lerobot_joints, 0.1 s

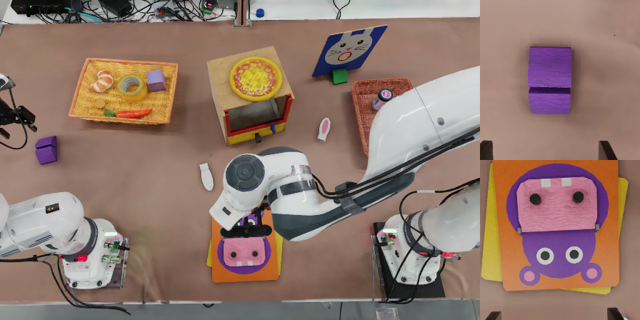R joints 13 19 72 -124 -24 127 -80, 62 17 203, 0 1 -100, -3 100 1, 84. L joints 18 0 15 -139 4 128 15, 344 775 152, -20 -6 -98, 27 -96 0, 84. Camera -98 23 1034, 35 0 -94, -1 -100 -1
{"right_j1.pos": 13.3, "right_j2.pos": 18.5, "right_j3.pos": 71.6, "right_j4.pos": -124.0, "right_j5.pos": -24.4, "right_j6.pos": 127.4, "right_j7.pos": -80.3, "right_grip.pos": 99, "left_j1.pos": 18.1, "left_j2.pos": 0.2, "left_j3.pos": 14.5, "left_j4.pos": -138.6, "left_j5.pos": 4.0, "left_j6.pos": 128.1, "left_j7.pos": 14.7, "left_grip.pos": 100}

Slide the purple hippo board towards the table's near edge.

{"right_j1.pos": 13.3, "right_j2.pos": 18.5, "right_j3.pos": 71.6, "right_j4.pos": -124.0, "right_j5.pos": -24.4, "right_j6.pos": 127.4, "right_j7.pos": -80.3, "right_grip.pos": 100, "left_j1.pos": 17.9, "left_j2.pos": -0.5, "left_j3.pos": 14.3, "left_j4.pos": -138.8, "left_j5.pos": 4.1, "left_j6.pos": 127.9, "left_j7.pos": 14.6, "left_grip.pos": 95}
